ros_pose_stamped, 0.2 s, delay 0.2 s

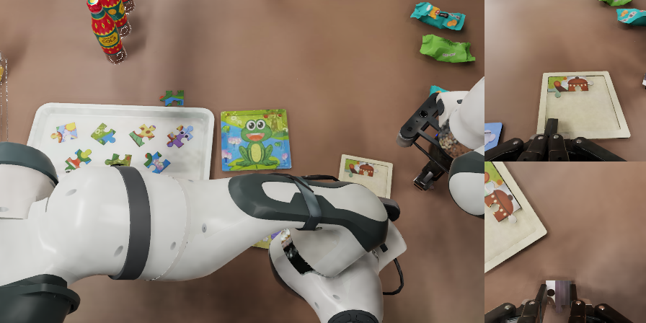R 374 -368 17, 0 0 -100, 74 -68 1, 27. L 324 -201 20, 76 -15 -64, -20 -98 0, 0. Camera 8 -14 861, 42 3 -91, 4 -100 -1
right_pose: {position: {x: 0.3742, y: -0.3677, z: 0.0169}, orientation: {x: 0.915, y: 0.402, z: 0.001, w: 0.003}}
right_gripper: {position: 0.0271}
left_pose: {position: {x: 0.3241, y: -0.2015, z: 0.0196}, orientation: {x: 0.900, y: -0.090, z: 0.424, w: 0.043}}
left_gripper: {position: 0.0000}

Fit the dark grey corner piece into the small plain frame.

right_pose: {position: {x: 0.3782, y: -0.3426, z: 0.0517}, orientation: {x: 0.953, y: 0.304, z: -0.003, w: -0.001}}
right_gripper: {position: 0.0000}
left_pose: {position: {x: 0.3217, y: -0.1964, z: 0.0145}, orientation: {x: 0.903, y: -0.091, z: 0.419, w: 0.040}}
left_gripper: {position: 0.0003}
